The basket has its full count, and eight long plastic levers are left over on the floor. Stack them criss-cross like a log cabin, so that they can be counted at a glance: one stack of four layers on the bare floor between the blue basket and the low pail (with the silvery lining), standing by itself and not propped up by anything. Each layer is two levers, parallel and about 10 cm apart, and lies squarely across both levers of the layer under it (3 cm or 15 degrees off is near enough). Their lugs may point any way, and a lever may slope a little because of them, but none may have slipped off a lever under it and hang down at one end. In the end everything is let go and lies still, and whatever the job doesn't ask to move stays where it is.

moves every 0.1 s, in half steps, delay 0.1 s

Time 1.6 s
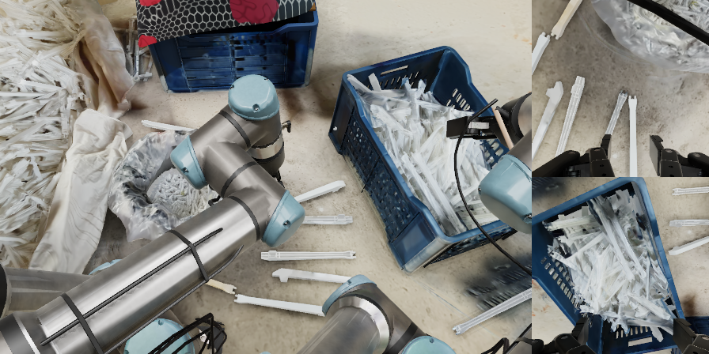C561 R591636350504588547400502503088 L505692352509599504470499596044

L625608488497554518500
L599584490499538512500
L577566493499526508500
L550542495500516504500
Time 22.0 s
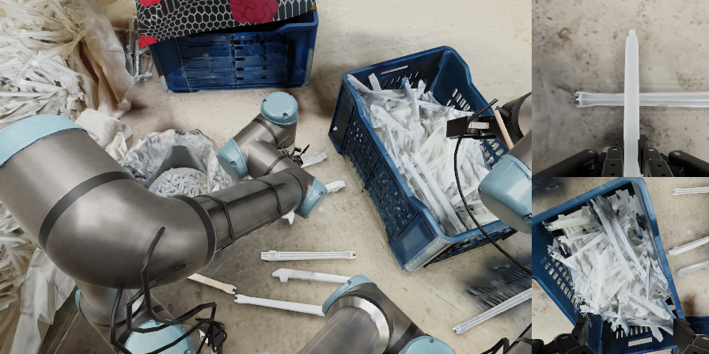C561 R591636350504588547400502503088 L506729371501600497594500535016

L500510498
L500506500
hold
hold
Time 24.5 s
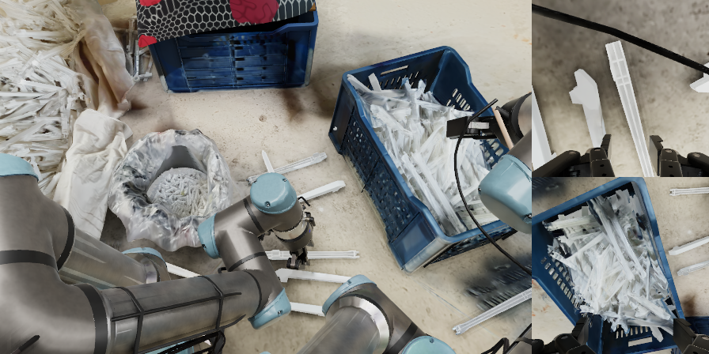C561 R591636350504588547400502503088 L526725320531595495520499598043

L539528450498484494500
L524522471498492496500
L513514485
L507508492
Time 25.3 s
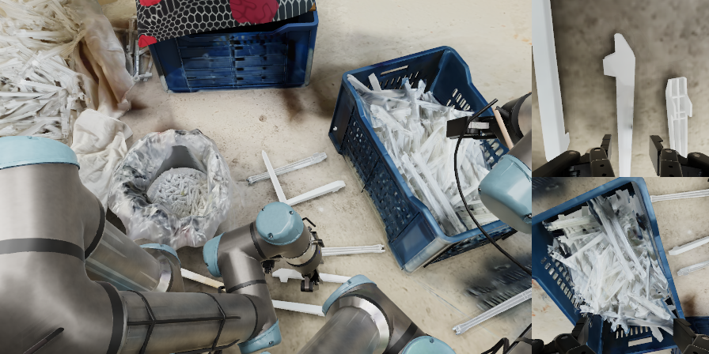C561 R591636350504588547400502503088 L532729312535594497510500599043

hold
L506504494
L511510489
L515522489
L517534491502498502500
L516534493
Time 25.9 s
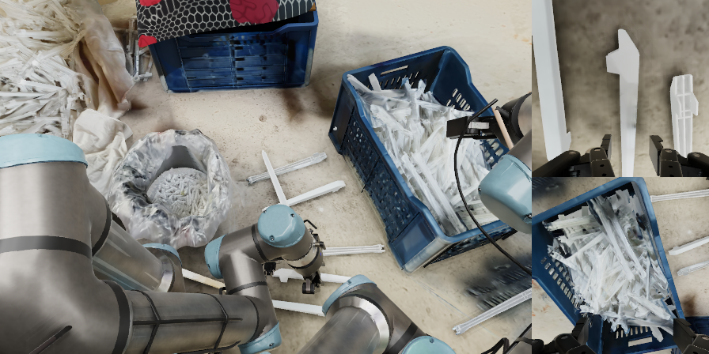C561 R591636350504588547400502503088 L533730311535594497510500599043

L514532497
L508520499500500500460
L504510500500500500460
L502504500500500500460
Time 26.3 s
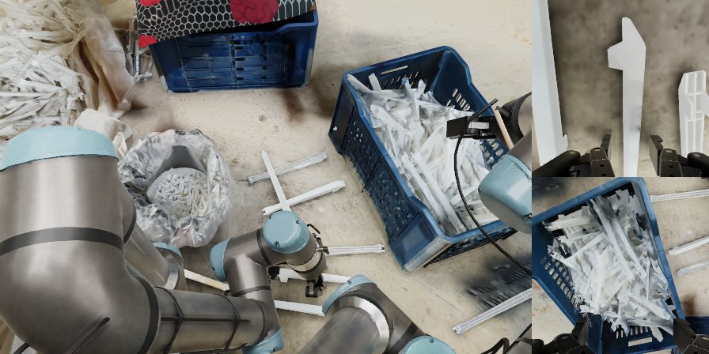C561 R591636350504588547400502503088 L535734310534594497510499600043

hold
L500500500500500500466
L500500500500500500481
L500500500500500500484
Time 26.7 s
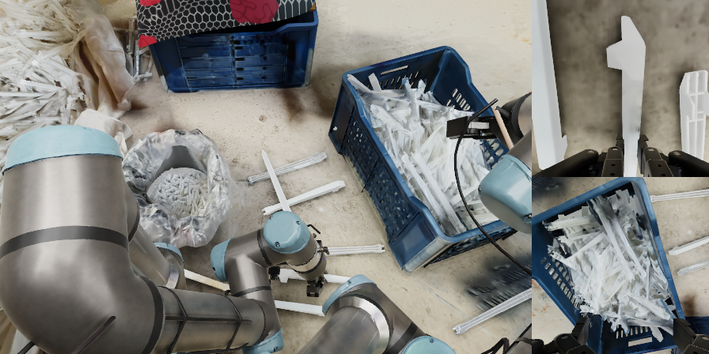C561 R591636350504588547400502503088 L535734310534594497510499600016

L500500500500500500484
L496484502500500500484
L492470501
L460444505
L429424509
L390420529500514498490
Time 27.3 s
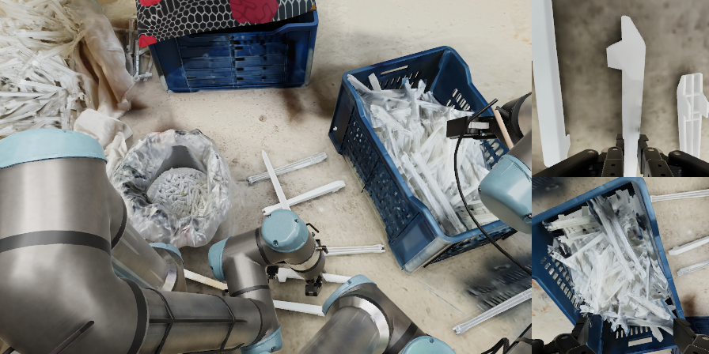C561 R591636350504588547400502503088 L533731310534594497510500600016

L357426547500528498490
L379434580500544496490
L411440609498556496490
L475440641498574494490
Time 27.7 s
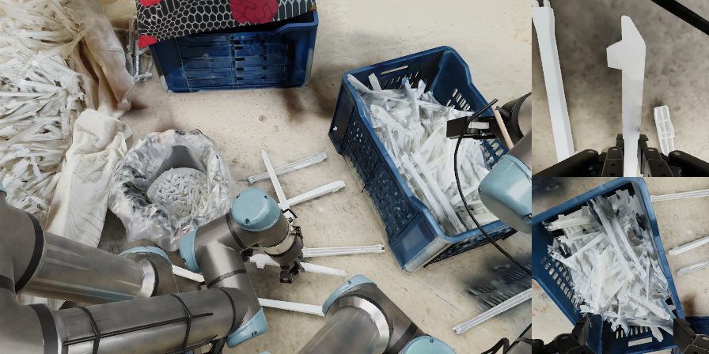C561 R591636350504588547400502503088 L519723316534594494519500598016

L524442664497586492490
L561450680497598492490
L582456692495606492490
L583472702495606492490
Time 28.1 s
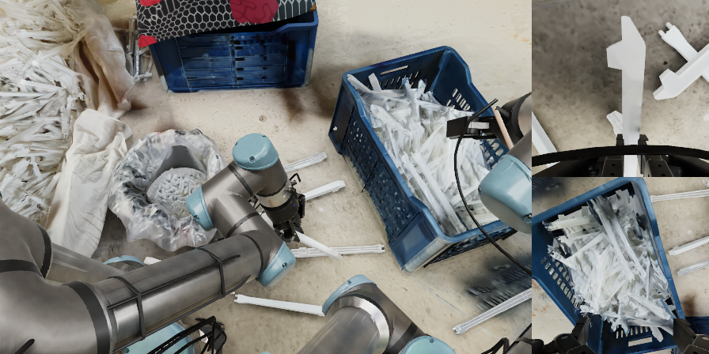C561 R591636350504588547400502503088 L519716333531593482551500586016

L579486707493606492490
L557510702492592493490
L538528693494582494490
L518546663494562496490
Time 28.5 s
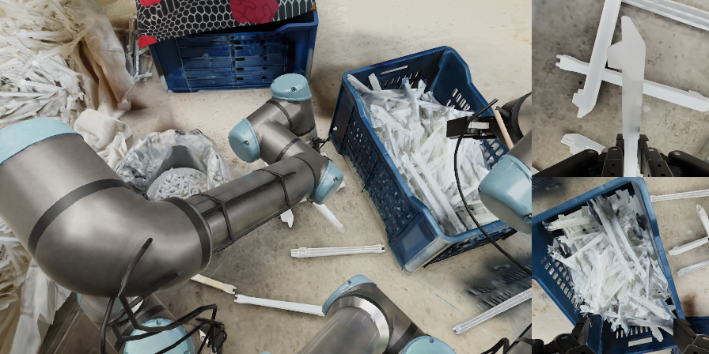C561 R591636350504588547400502503088 L529714357523592467582500557016

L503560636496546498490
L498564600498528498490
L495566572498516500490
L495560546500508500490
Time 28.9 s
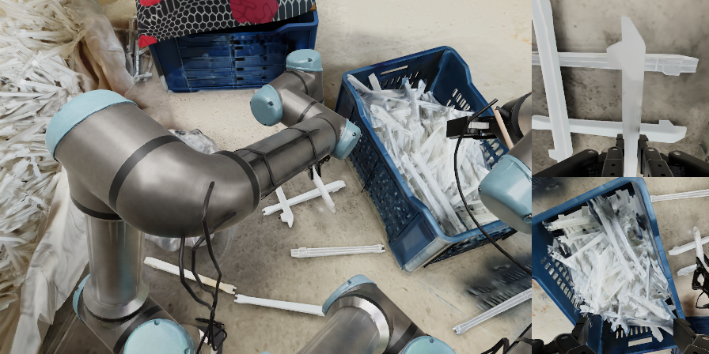C561 R591636350504588547400502503088 L530720374516591461593500538016

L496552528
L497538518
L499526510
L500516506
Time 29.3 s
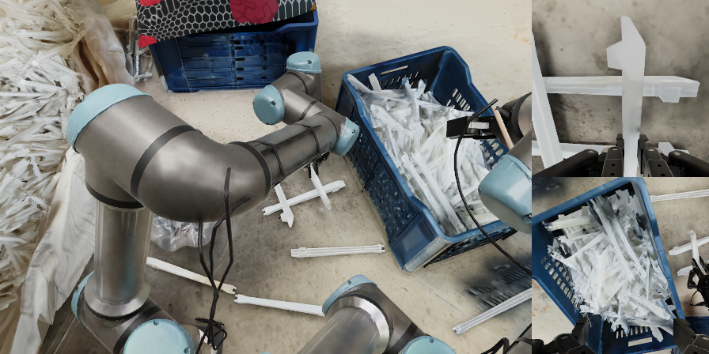C561 R591636350504588547400502503088 L530727378515591461593500536016

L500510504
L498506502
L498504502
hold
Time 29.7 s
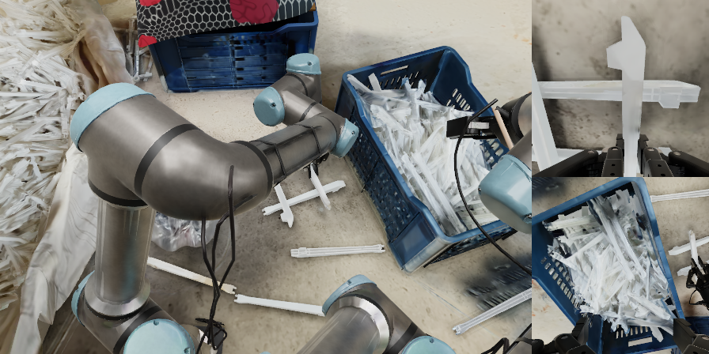C561 R591636350504588547400502503088 L530728379515591461593500536016

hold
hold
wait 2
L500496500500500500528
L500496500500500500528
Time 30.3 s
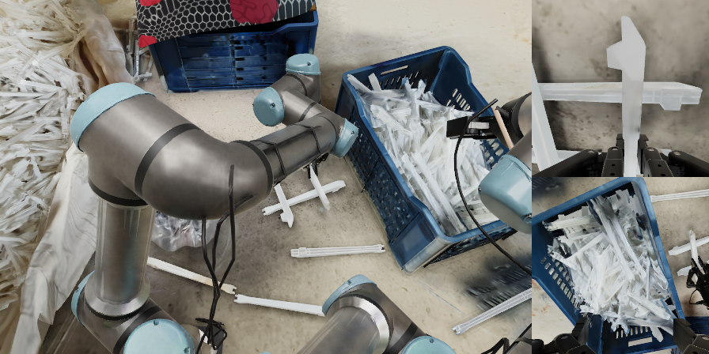C561 R591636350504588547400502503088 L530728379515591461593500536016

L496480498500500500528
L492464497500500500528
L464426492500500500523
L441394488500500498508
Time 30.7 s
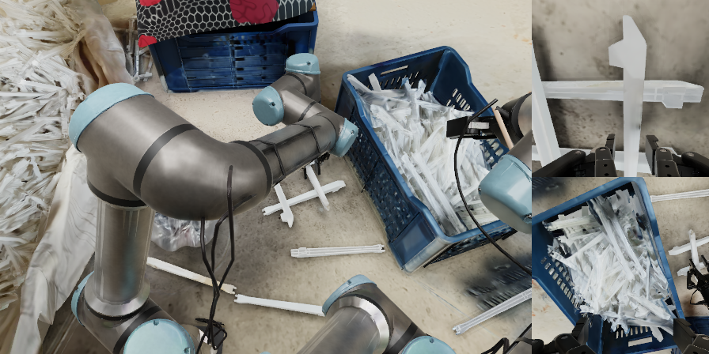C561 R591636350504588547400502503088 L529727379515591461593500536040

L407368480
L383352474
L364348467
L352348462
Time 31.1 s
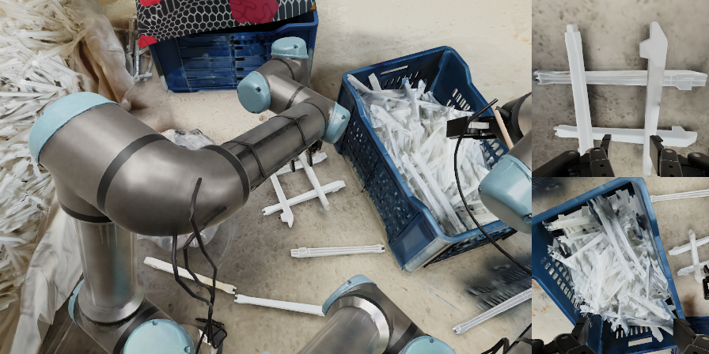C561 R591636350504588547400502503088 L520713377515591461593500536044

R513504485500500500460 L344348460502498500500
R524510469500500500460 L340350458504496502500
R552524437500502500460 L338352458510486505500
R574536409498504500490 L336354457518476507500
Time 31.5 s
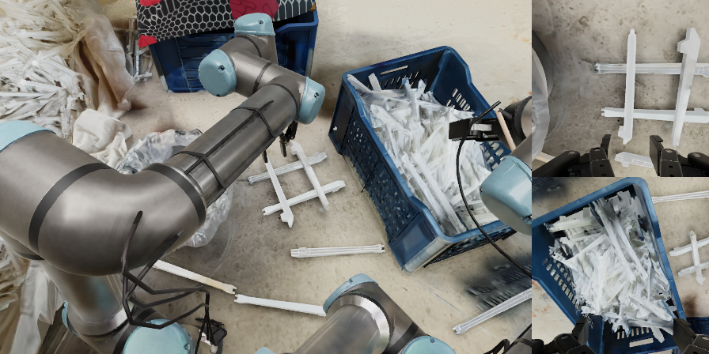C561 R592636349504588547400502503088 L504697373516591461593499536044

R598556380492520501468 L336354457525464512500
R613574361484536503484 L336354457531456516500
R622594352476556506500 L341352456535448520500
R624610348469572510500 L345348454537442524500
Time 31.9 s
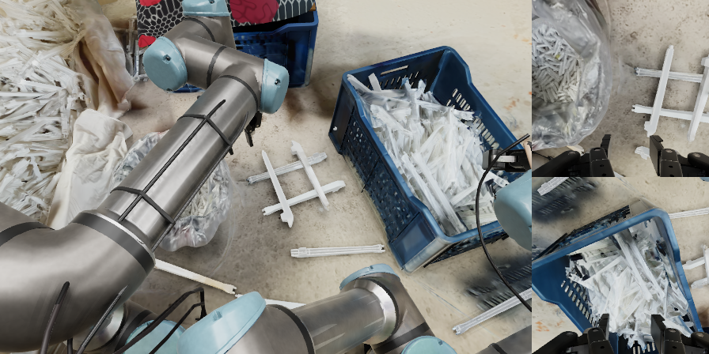C561 R604642336507590544401502511047 L482677368516595472588500548044

R622630352463588514500 L349344452536440526500
R617644357461598520500 L353340450534440528500
R609662371460604524500 L359346453530446526500
R602676382462608528500 L366350457525454524500
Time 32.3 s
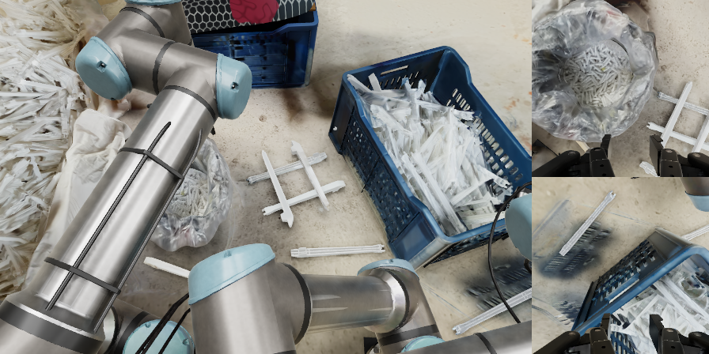C561 R618657318514595527410501543044 L463659363510599489574500567044

R589692399466604532500 L382370462519466519500
R578702413470600532500 L396388467513476513500
R564712432476584531500 L417412475509484509500
R554720443480572527500 L435432480506490504500
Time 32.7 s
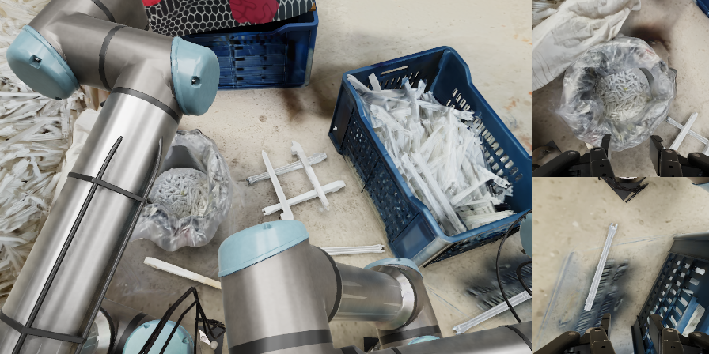C561 R630679306509599508436499577044 L449643358502600498562500578044

R543726457487550519500 L457454487504494502500
R534730466493532512500 L472470492
R526710464496518506500 L486482495
R523688459498508504500 L492490497
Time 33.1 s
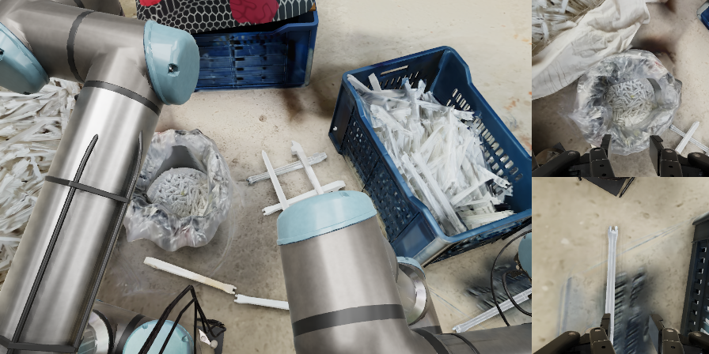C561 R636706300501600500456500590044 L443637356501600500560500580044

R515636457 L498494500
R509592454 L498496500
R504560464
R500540474
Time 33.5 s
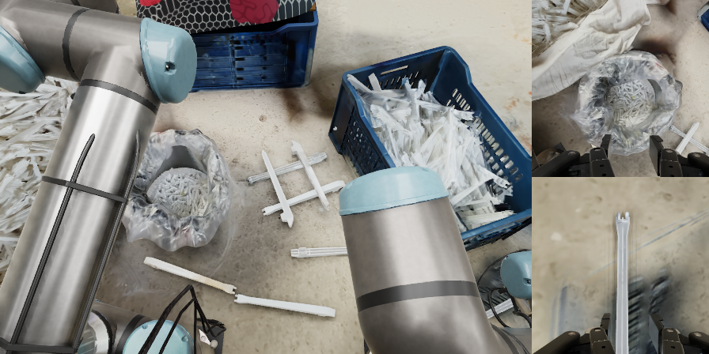C561 R639724295500600500459500591044 L442636356501600500560499580044

R499526484
R499516490
R498510494
R500506498
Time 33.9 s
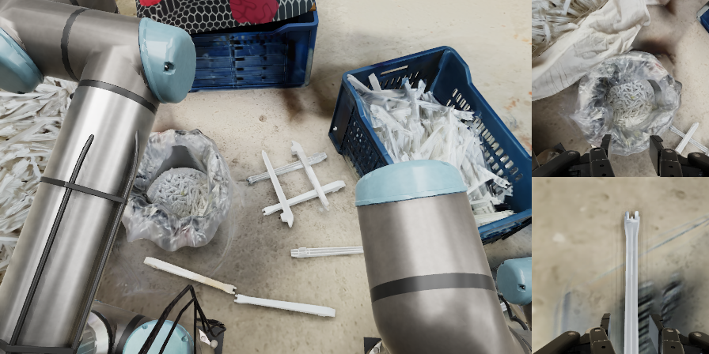C561 R639728293499600500459500591044 L442636356501600501560499580044

hold
hold
hold
hold
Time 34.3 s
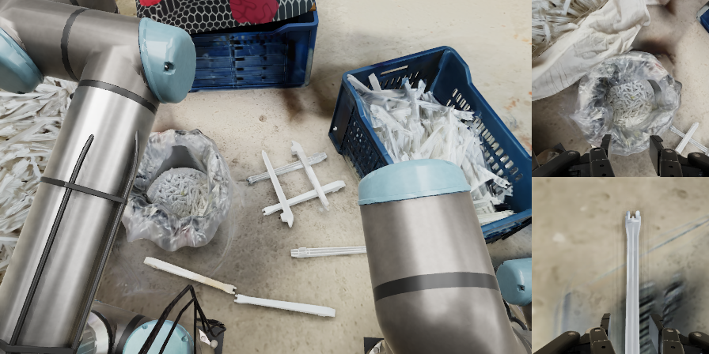C561 R639728292499600500459500591044 L442636356501600501560499580044

hold
R492508501
R484514501
R482530503
R484544501
R490544501
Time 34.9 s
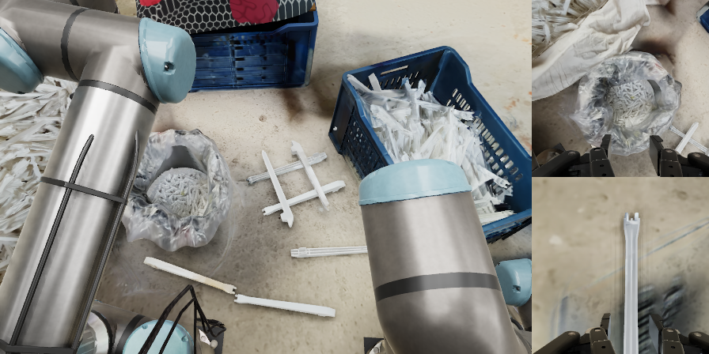C561 R637730293499600500458500591044 L442636356501600501560499580044

R494540502
R498526500500500498460
R498514500500500498460
R500506500500500500460
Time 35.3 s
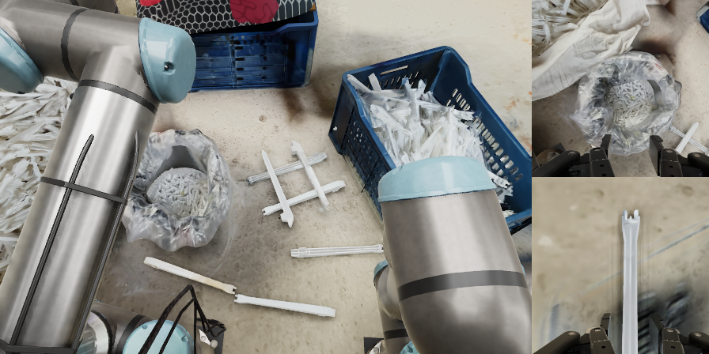C561 R637735293500600500458500591044 L442636356501600501560499580044

hold
R500500500500500500467
R500500500500500500483
R500498500500500500485
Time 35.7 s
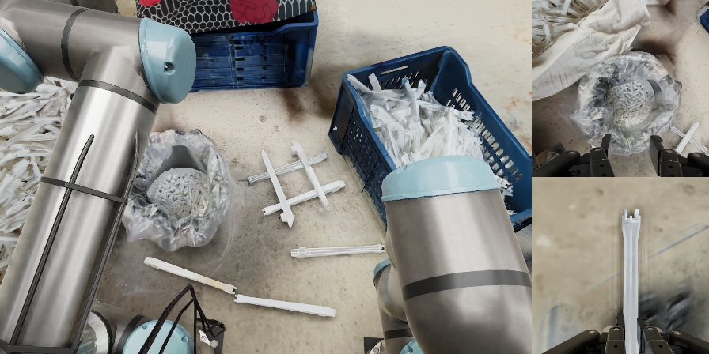C561 R636735293500600500458500591015 L442636356501600501560499580044

R500498500500500500485
R500476502500500500485
R498454504
R491408511
R485368517
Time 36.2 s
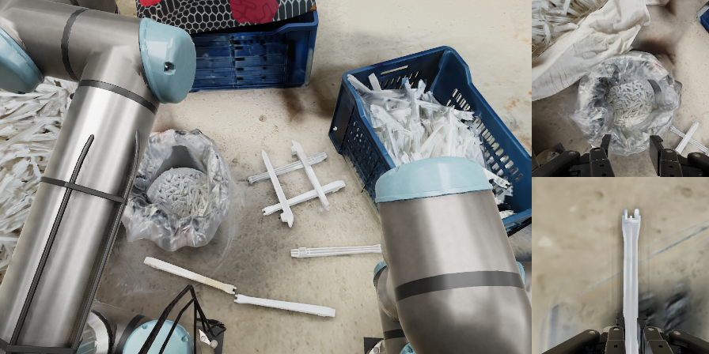C561 R636733293499600500458500591015 L442636356501600501560499580044

R470334524
R460310531
R444298536
R431294540
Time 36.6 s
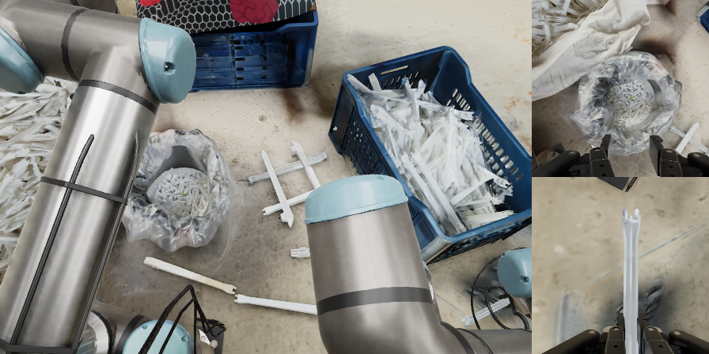C561 R634716296499600500458500591015 L442636356501600501560499580044

R415296541
R401300542
R383310541
R369320540
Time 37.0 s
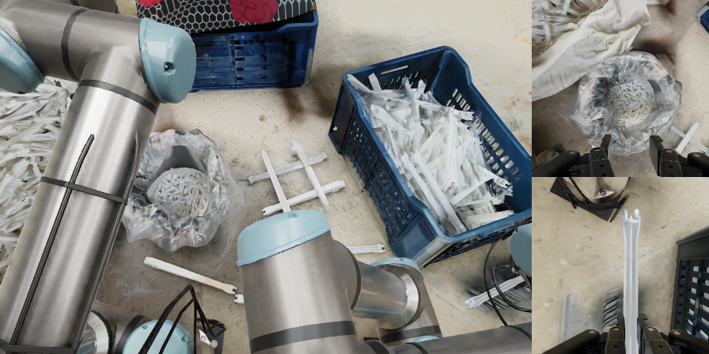C561 R625691301499600500458500591015 L442636356501600501560499580044

R349338538
R333352535
R318376532
R304396529
